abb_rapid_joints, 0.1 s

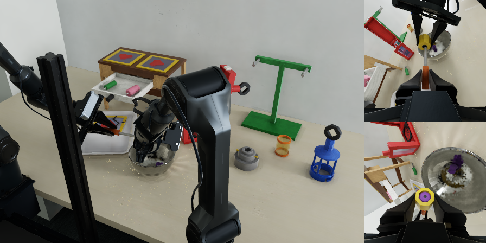R joints 62 96 -43 69 -16 56, 265 21 106, 58 47 -66, -71 -11 -70, 38. L joints -3 85 -20 81 -44 2, 251 132 105, 41 -70 -58, -85 -8 -51, 16. Camera -442 -448 706, 75 37 -54, 44 -90 0
T_ROB_R: MoveAbsJ [62.1,95.9,-43.2,69.0,-15.9,55.9], vmax, fine, tool0;
T_ROB_R: g_MoveTo 37.8;
T_ROB_L: MoveAbsJ [-2.7,85.1,-20.3,81.5,-43.8,1.6], vmax, fine, tool0;
T_ROB_L: g_MoveTo 15.6;

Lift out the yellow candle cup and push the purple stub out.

T_ROB_R: MoveAbsJ [62.0,96.0,-43.3,67.2,-15.8,57.3], vmax, fine, tool0;
T_ROB_R: g_MoveTo 0.0;
T_ROB_L: MoveAbsJ [-2.7,85.4,-20.4,80.7,-45.0,2.1], vmax, fine, tool0;
T_ROB_L: g_MoveTo 0.0;
